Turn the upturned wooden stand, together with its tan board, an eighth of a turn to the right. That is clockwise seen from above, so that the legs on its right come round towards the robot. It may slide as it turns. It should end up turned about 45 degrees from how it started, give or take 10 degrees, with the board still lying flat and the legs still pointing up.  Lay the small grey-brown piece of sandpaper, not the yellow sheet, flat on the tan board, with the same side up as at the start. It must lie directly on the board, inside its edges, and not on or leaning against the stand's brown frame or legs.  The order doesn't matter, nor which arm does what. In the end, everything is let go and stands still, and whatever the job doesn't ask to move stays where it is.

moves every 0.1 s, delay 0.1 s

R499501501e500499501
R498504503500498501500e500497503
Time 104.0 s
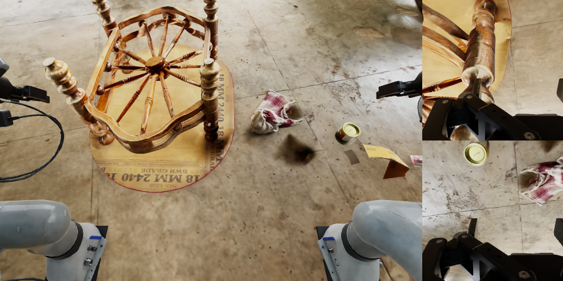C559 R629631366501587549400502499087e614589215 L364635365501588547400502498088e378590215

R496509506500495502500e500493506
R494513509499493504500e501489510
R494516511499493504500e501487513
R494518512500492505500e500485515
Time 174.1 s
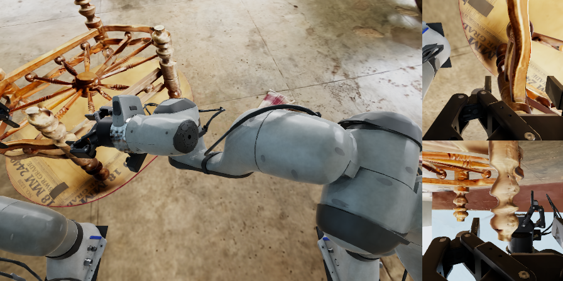C559 R407628333410534527472500404083e559586282 L351645339525597501504498600066e354590220

hold
hold
hold
hold
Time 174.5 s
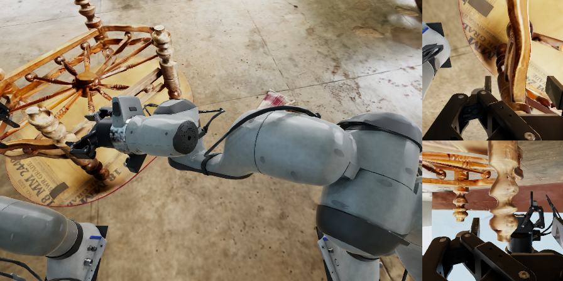C559 R407628333410534527472500404083e559586282 L351645339525597501504498600066e354590220

hold
hold
hold
hold
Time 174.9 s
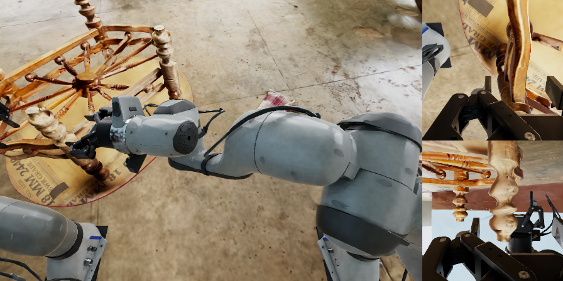C559 R407628333410534527472500404083e559586282 L351645339525597501504498600066e354590220

hold
hold
hold
hold
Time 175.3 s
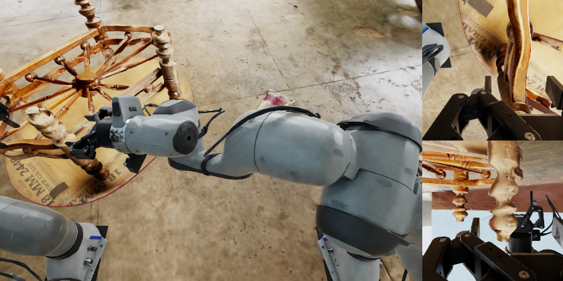C559 R407628333410534527472500404083e559586282 L351645339525597501504498600066e354590220

hold
hold
hold
hold
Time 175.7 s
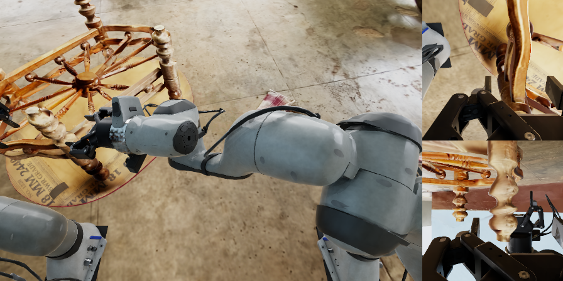C559 R407628333410534527472500404083e559586282 L351645339525597501504498600066e354590220

done
